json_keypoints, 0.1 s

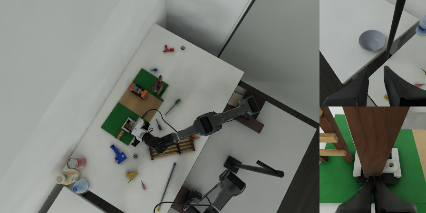R 465 108 23, 71 -5 -71, -6 -100 0, 0. L 124 449 259, 51 57 -64, 74 -67 -1, 21. Camera 291 131 1440, 8 -14 -99, -86 -50 0
{"right": {"points": [380.6, 113.5, 107.4, 466.1, 118.0, 22.7, 464.8, 98.0, 22.8]}, "left": {"points": [62.1, 381.1, 336.0, 138.7, 435.7, 258.8, 108.6, 463.2, 259.1]}}

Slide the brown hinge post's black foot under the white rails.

{"right": {"points": [389.5, 109.8, 110.7, 474.9, 112.7, 25.8, 473.5, 92.8, 26.0]}, "left": {"points": [62.2, 381.2, 336.0, 139.2, 435.5, 258.8, 108.3, 463.6, 259.2]}}
